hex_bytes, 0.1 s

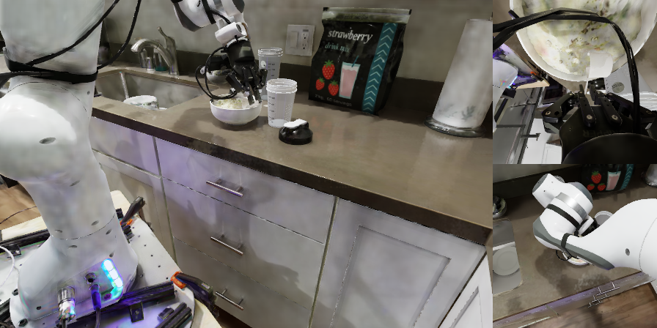R 25 259 806, 29 79 -54, 87 2 49, 20. Camera 352, 0 51 86, 100 0 0

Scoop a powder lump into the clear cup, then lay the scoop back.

8008007F5800800800C5A
